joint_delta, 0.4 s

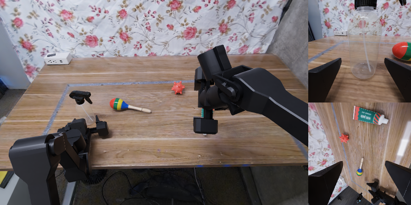R joints 23 93 86 -46 6 114, 400 -96 221, 59 14 -80, -81 9 -58, 84. L joints 9 133 43 85 -1 0, 492 330 39, 98 17 -10, 17 -99 0, 86. Camera 15 40 637, 69 0 -73, -2 -100 -2

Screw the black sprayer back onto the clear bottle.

R500500500500500500502 L500463462486501502500
